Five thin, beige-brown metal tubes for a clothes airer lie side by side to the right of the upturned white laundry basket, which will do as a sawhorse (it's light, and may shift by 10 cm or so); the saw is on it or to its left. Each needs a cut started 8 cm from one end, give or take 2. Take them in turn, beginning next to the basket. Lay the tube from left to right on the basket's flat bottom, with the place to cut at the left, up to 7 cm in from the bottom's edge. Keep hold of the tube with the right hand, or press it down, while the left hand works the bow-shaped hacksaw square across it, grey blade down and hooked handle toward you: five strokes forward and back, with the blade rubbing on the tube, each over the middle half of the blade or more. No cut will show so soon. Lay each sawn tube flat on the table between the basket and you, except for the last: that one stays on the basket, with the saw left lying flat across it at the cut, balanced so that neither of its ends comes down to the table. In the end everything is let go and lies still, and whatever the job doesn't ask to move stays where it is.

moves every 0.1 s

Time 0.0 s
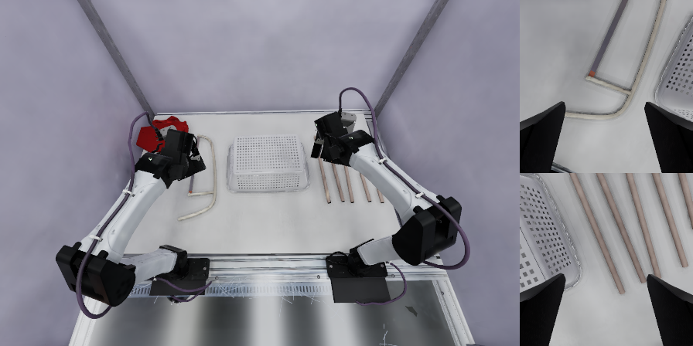C559 R563667365530573561593492464084 L433666353471574561590499544085

R501509505500497501488 L508513502500505498480
R502517510501493501488 L515526504500510497480
R502524515501491502491 L522536506501515496486
R501522521504489503487 L527534511503518494479
R498518526506487504488 L530529516507519493480
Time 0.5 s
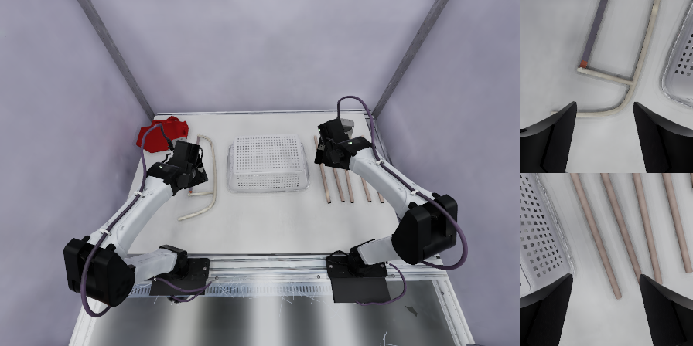C559 R565676366525576560595491471065 L437680350480579559594499534053

R497518528507486504492 L531526519508519492485
R497522531507484504488 L531525519508519492488
R496525533507483504488 L529521520508518493489
R495518529507486504491 L523512518507514495492
R494514528507486504487 L517502516507510496500
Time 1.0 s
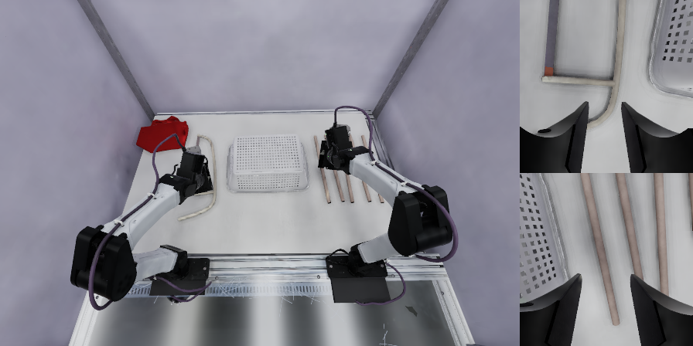C559 R567689372514577563599495484047 L444692352496579562598491517034

R494509527508487504488 L512494514507506497500
R496509526508488503492 L508493511506504498500
R497510523507489502500 L505495508505503499500
R496504519506491502500 L504496506504503500500
R496501518506493502492 L504496505503502500500
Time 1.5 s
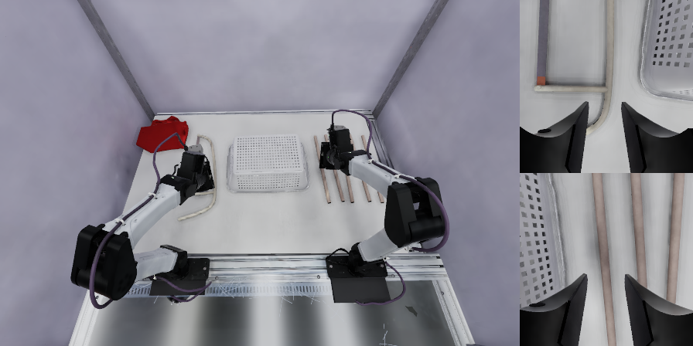C559 R566694377505576565600498495036 L446692354500576565598489513034

R497500516506494502492 L504495505503502500500
R498502515506494502494 L503496504
R499503514505494501500 L501497503
R499503514505495501500 L500498502
R498502514505495501500
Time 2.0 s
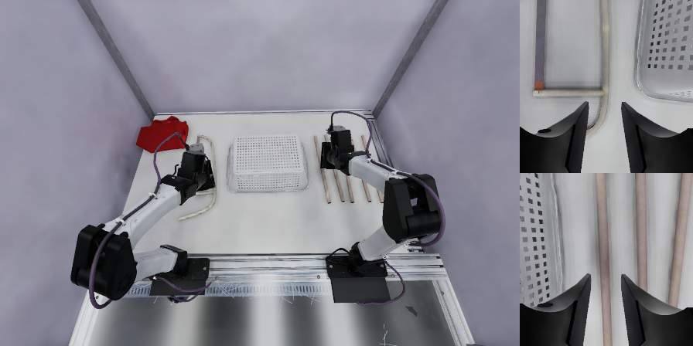C559 R567697379501575567600499499030 L447691355501575566599489512034

R498500512505496501500
R499498511505497501500
R499496510505497501500
R499495509504498501500
R499496508504498501500
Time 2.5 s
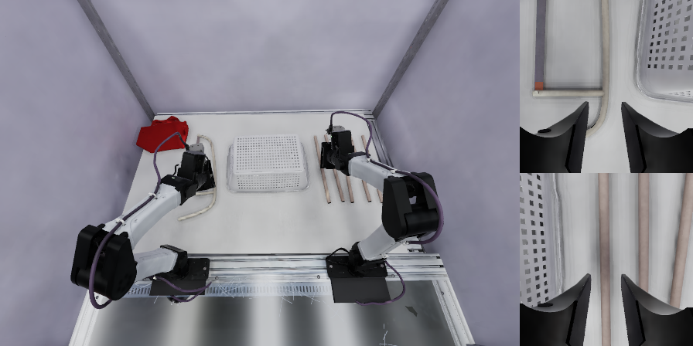C559 R566698380499574567600500501030 L447691355501575566599489511034

R499496508504498501500
R499496507503499501500
R500497505
R499499502
hold
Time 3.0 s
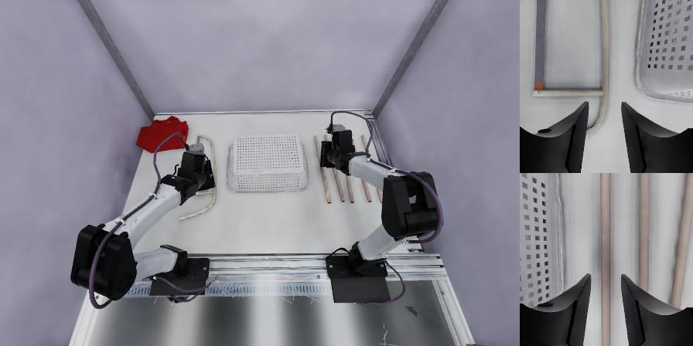C559 R566697382498572569600501503030 L447691355501575566599489511034

hold
hold
hold
R500508502 L500509511496500499500
R500517504 L500519522492501499500
R499525505 L501528532489501498500
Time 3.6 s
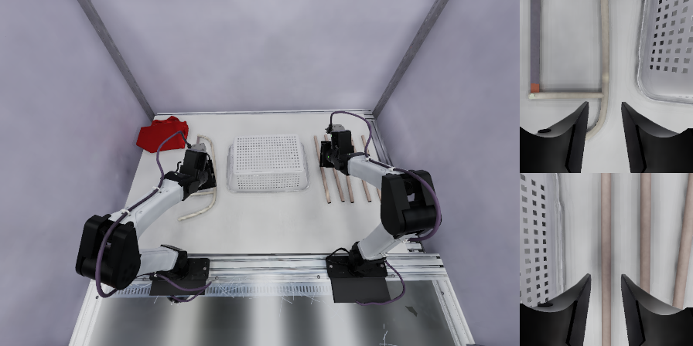C559 R566700383498572569600501503030 L447695358501579561599490512034

R499529504 L500528538490501498500
R499527504 L502524539492502497500
R499521506502499500500 L502519537494503497500
R499514507503499500500 L502514530496502497500
R499509506503499500500 L501512523498502498500
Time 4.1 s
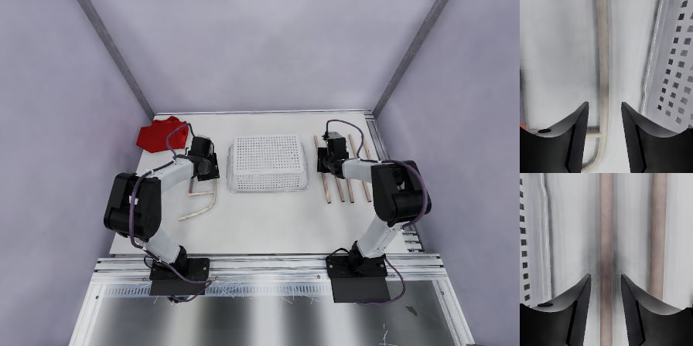C559 R566710384498573568600500503030 L448706370503587550599489512034

R500505504 L501511519
R500504502 L500510518
R501505500 L499509517500500499500
R501505500 L498505515
R501507499 L498504512
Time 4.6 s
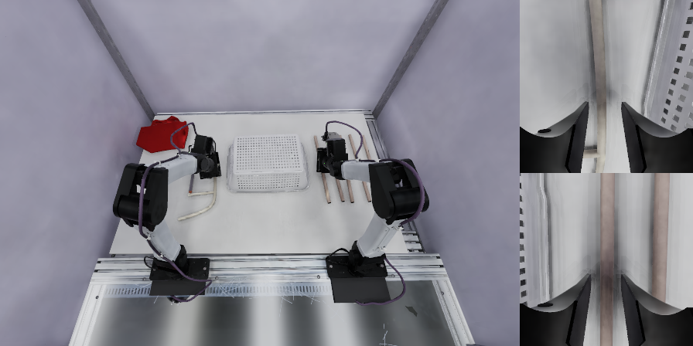C559 R566712385497572570600500504030 L448711374504588548599489512034

R501508499 L498505508
R500509498 L497506506
R500507498 L497508505
R501506497 L497510503
R501506496 L496510502
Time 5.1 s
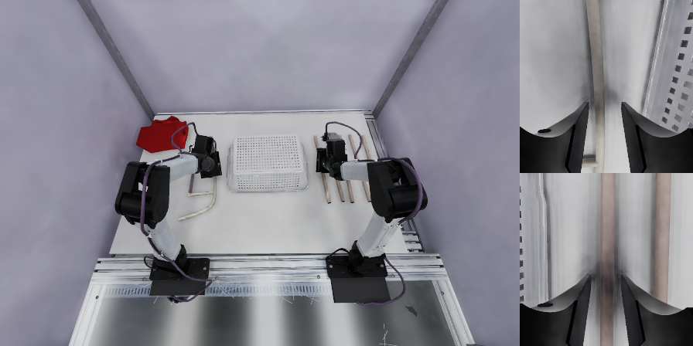C559 R565712386497571571600500504030 L448712376505587549599488511034

R501506495 L496509500
R501506495 L496508499
R501506495 L496507498
R501506495 L495508497
R501506495 L495508496
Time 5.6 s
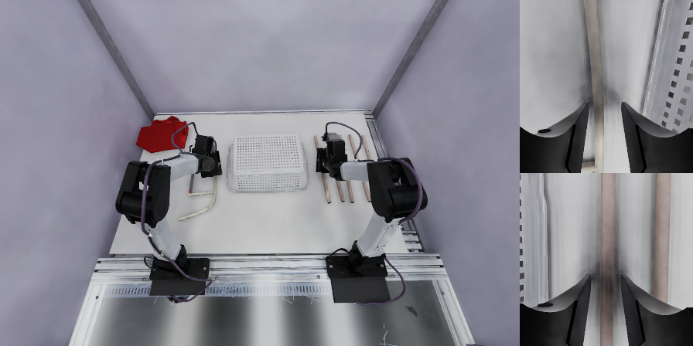C559 R565712386497570571600500504030 L449712377505586550599488511034

R501506495 L495508496
R501506495 L496507496
R501506495 L497506496
R501505495 L498505496
R501505495 L499505496
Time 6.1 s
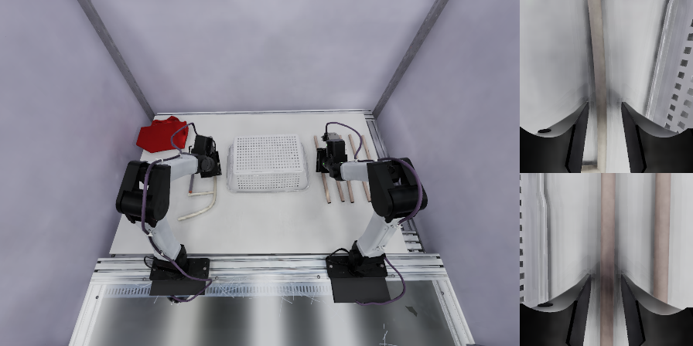C559 R565712386497570571600500504029 L448713377505586551599488511034

R501505495 L499505496
R501505495 L499505495
R501505495 L499505495
R501505495 L499505495
R501505495 L499504495
R501505495 L499505495
R501505495 L499505495
R501505495 L499504495
R500503498 L499504495498500501466
R500500500 L499504495498500501466
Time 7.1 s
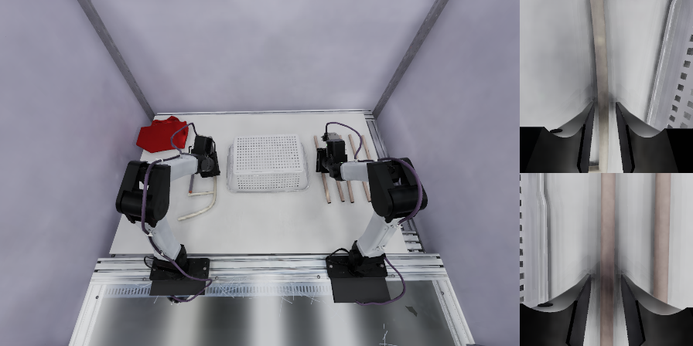C559 R565712386497570571600500504029 L447713377504586551599489512017

L500489496498500500478
L503473497498500499490
L503459497498500499490
L503444498499500499490
L503431503
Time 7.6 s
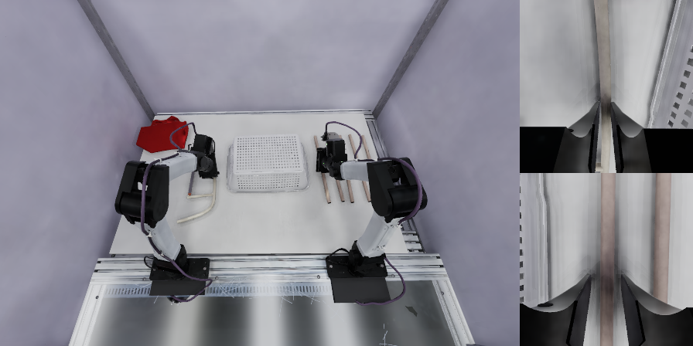C559 R565712386497571571600500504029 L447711373503590543599491512011

L504419510506500498490
L505427516510500498490
L505423520512499498490
L504421519512499499490
L504430518512499499490
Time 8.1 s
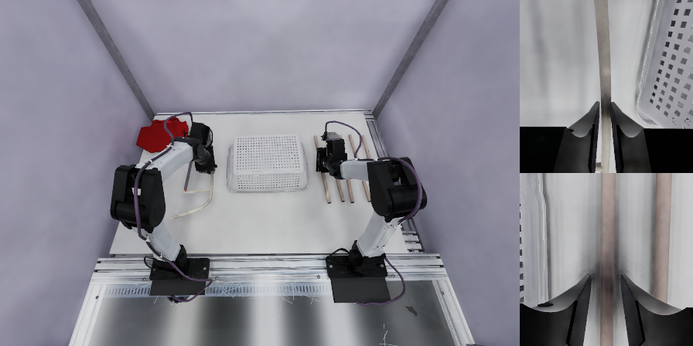C559 R565712386497571570600500504029 L447698372504592539599491512011

L504424518513499498490
L504421515513500498490
L503428514512500498490
L504422515514502498490
L503419513513503498490
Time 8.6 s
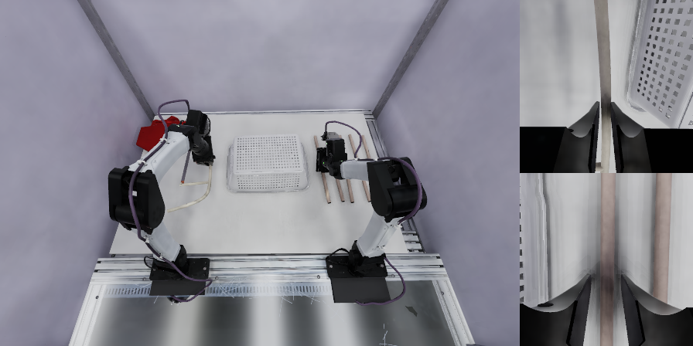C559 R565712386497571570600500504029 L448686374504592539599490511011

L502428511513502499490
L504423512514505499490
L504424509512507499490
L505417506511509499490
L505429508512507499490
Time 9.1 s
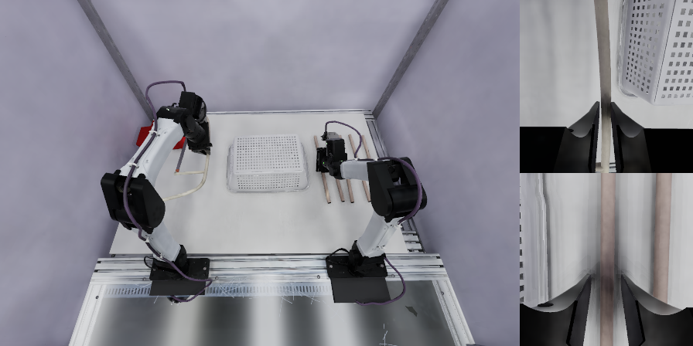C559 R565712386497571570600500504029 L449668376508590542599489505011

L516442506510507499490
L527453501507508500490
L536451501507509499490
L546453503510511498490
L549457502511510498490
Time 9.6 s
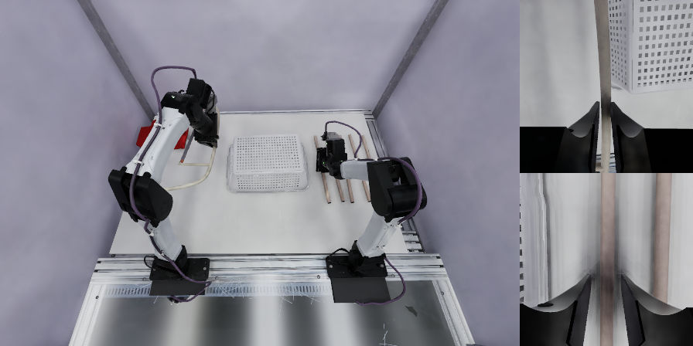C559 R565712386497571570600500504029 L457661377511591540599489496011

L549463501510509498490
L550468502510508497490
L549469504511507497490
L548468504511506496490
L548468506512505496490
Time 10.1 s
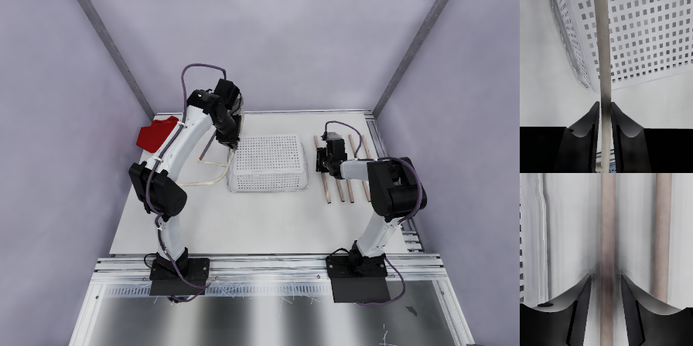C559 R565712386497571570600500504029 L477662375518592536597489480011

L549469506512505496490
L548471505512505496490
L548474504512505495490
L548476504512505495490
L547476505512505494490
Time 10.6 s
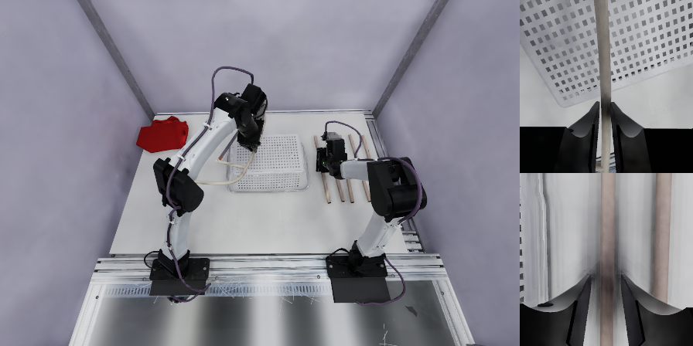C559 R565712386497571570600500504029 L495667374521592533595489469011

L550475508513506494490
L550476508513506493490
L550476507512506493490
L546482505511506493490
L543486504511507493490
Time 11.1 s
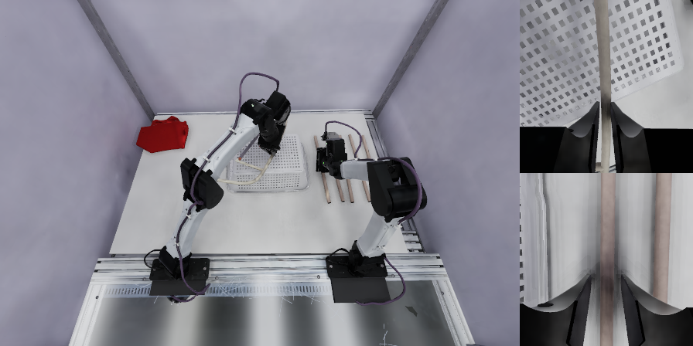C559 R565712386497571570600500504029 L511674375525592532591489460011

L538490502511507493490
L530494505511505492490
L524497508512503491490
L518492509512502491490
L514475507514501489490
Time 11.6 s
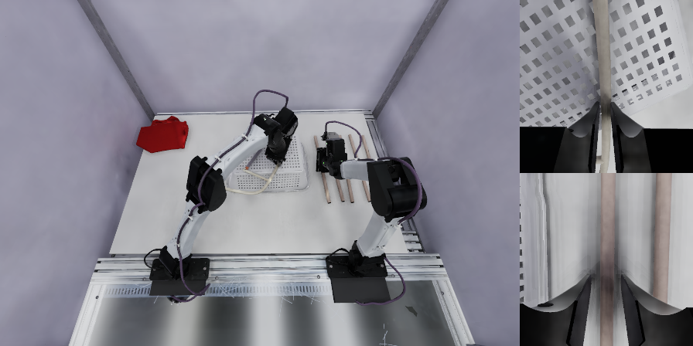C559 R565712386497571570600500504029 L516687373525592529589490456011

L511472505513501490490
L509476503512501491490
L509477503510501493490
L508480502509501494490
L506482501507501495490
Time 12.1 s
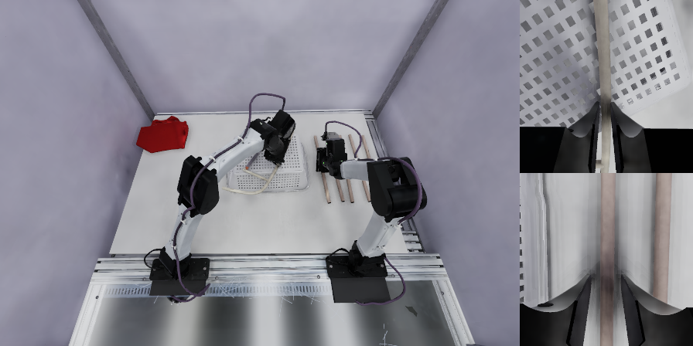C559 R565712386497571570600500504029 L516687373529589534589488455011

L505485499507500496490
L504487498506501497490
L503490497505500497490
L502492496504500498490
L502492496504500499490
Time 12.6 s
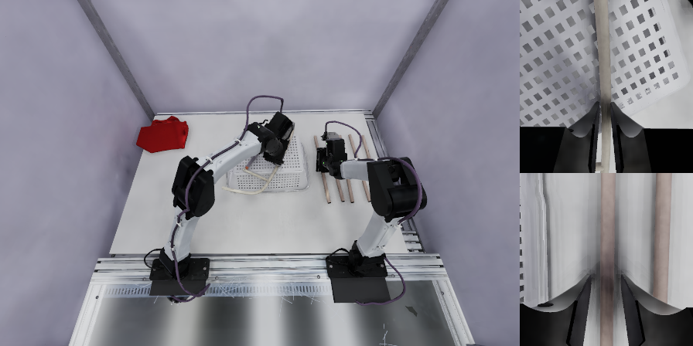C559 R565712386497571570600500504029 L516687372532587537588487455011

L502492496
L502492496
L502492496
L502492496
L502492497
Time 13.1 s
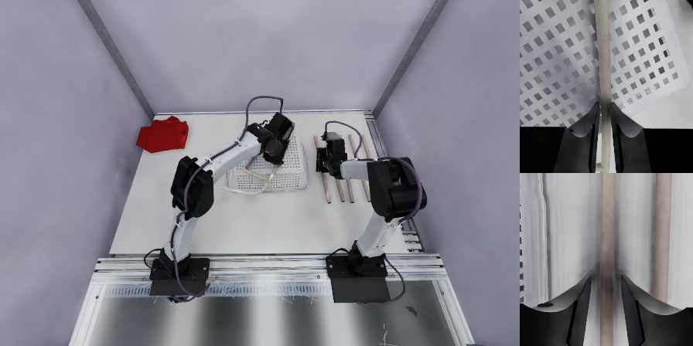C559 R565712386497571570600500504029 L516687372532587538588487455011

L502492497
L502493497
L502493497
L502493497
L502493497
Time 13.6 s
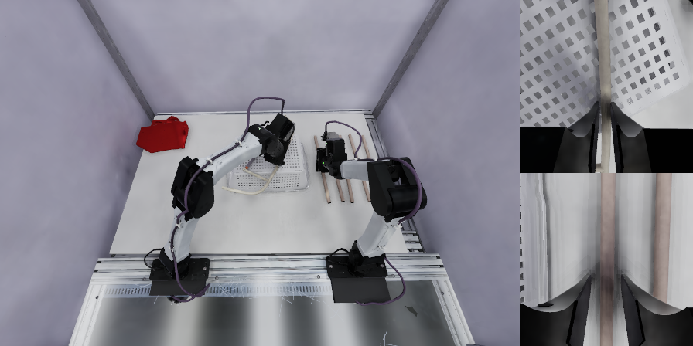C559 R565712386497571570600500504029 L516687372531587540589489455011

L502493498
L502493498
L501493499
L501493500
L501493502
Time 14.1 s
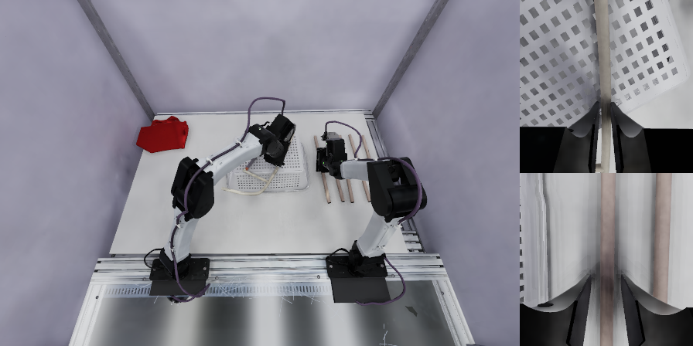C559 R565712386497571570600500504029 L516687371531587538588489454011

L501493503
L502494504
L502493505
L502494505502500498490
L502494505
L502494505502500498524
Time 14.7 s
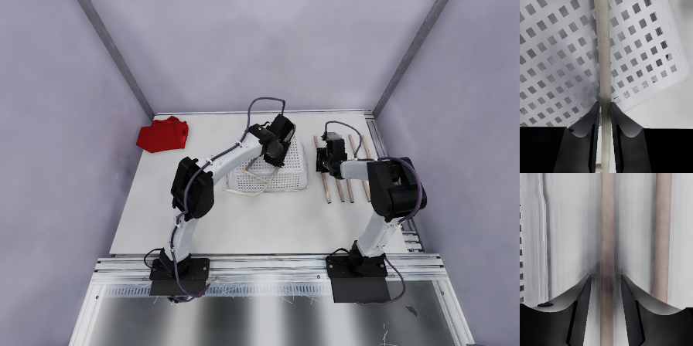C559 R565712386497571570600500504029 L516687370531588537588488454012

L502494505502500498524
L502494505502500498521
L502501504
L501509502
L500512501
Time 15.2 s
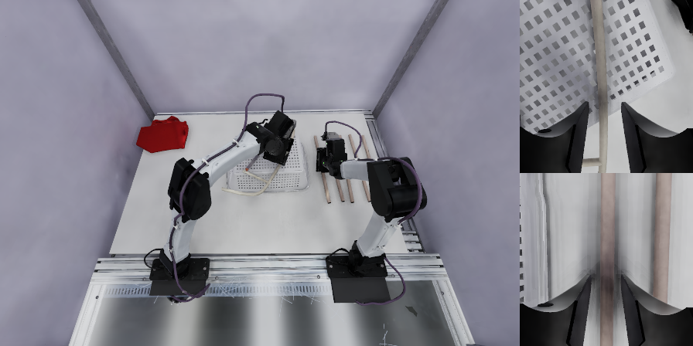C559 R565712386497571570600500504029 L517682371534585540587487453034

L500512500
L498497496502501506500
L496482492506502510500
L493472487511504515500
L490469480515506520500
L483474472517507524505
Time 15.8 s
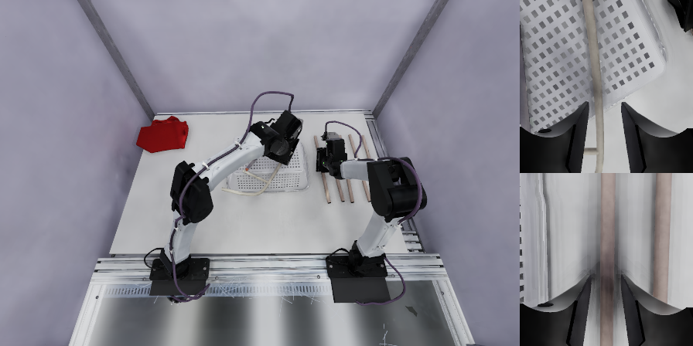C559 R565712386497571570600500504029 L519676368528584547586500449034

L477473470520507525505
L473477468521506525508
L469487467522505526505
L471496469522504526507
L473501470523504526500
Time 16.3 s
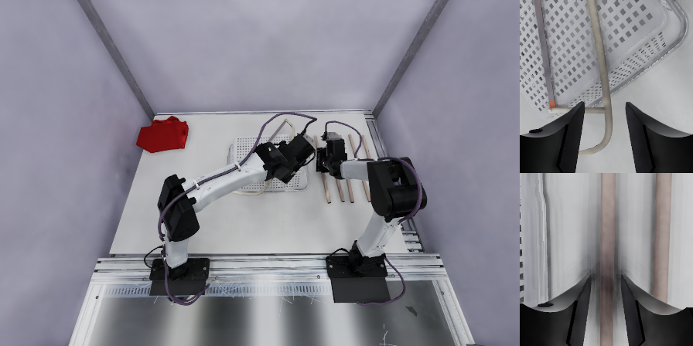C559 R565712386497571570600500504029 L514671353514576563575534443044

L475499473524504524506
L475496473525504523500
L475494474526504522507
L476493474526503522500
L477500476526503522507
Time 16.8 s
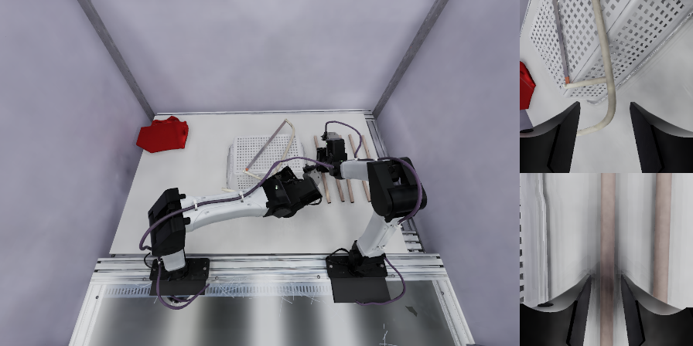C559 R565712386497571570600500504029 L510673340505560580557564448053

L477505478527503522500
L478515486527503523506
L481519493527503522500
L486520504527503521506
L489524512527504522500
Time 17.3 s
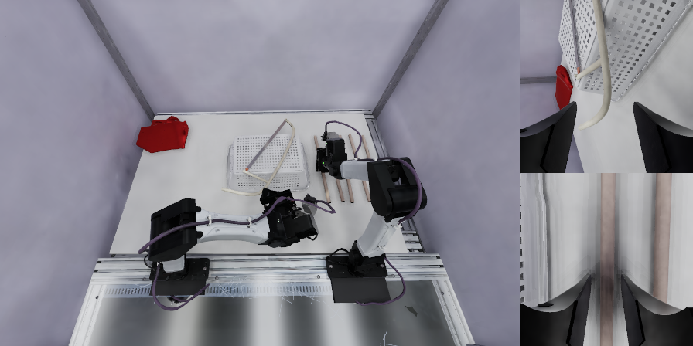C559 R565712386497571570600500504029 L505682334501538592535586464061

L489522521527504523500
L489515528527505523500
L491501534527504520500
L488492539526503518500
L484490536524502517500
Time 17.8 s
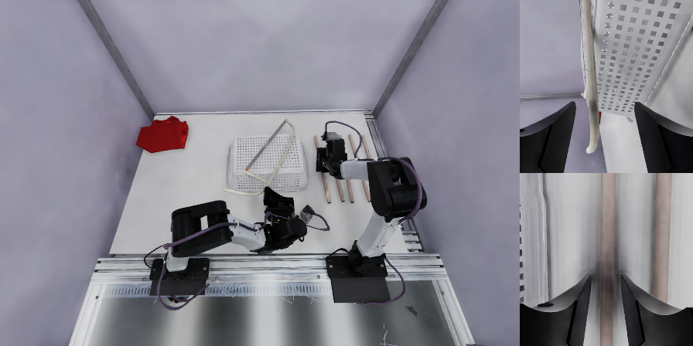C559 R565712386497571570600500504029 L506690342506517598513597482062

L480490533519500515500
L480490529515500512500
L482489523511500508500
L488489516507501504500
L492494510503501503500
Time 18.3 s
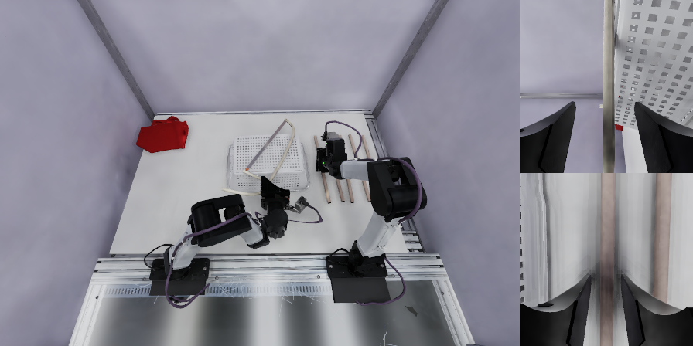C559 R565712386497571570600500504029 L502687351503503600505600497062

L493502508501501504500
L492506509500501505500
L492507510499501505500
L493509508499501505500
L494510505499500505500
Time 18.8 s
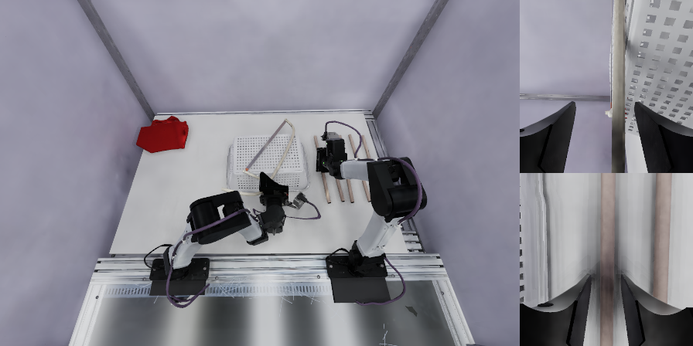C559 R565712386497571570600500504029 L501685355504501600506600499062

L495510502499500505500
L495510501498500505500
L495509500498500504500
L495509500498500504500
L495509500498500504500
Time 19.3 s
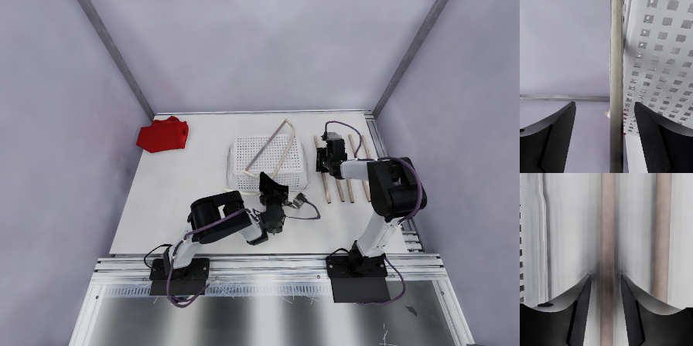C559 R565712386497571570600500504029 L501686355504501600504600499062

L495508500498500504500
L496507500499500504500
L498505500
L499503500
hold
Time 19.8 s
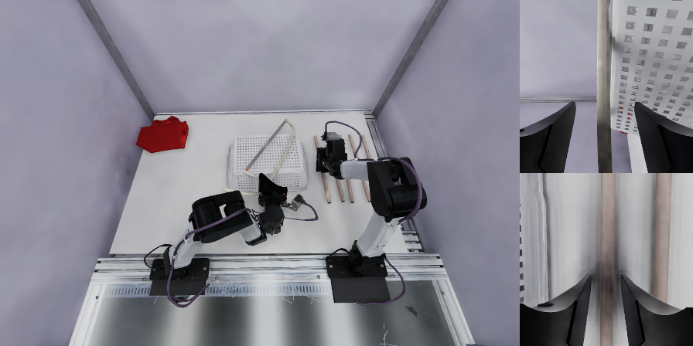C559 R565712386497571570600500504029 L500688355504503600500600497062

L500498500
L500498500
L500498500
L500498500
hold
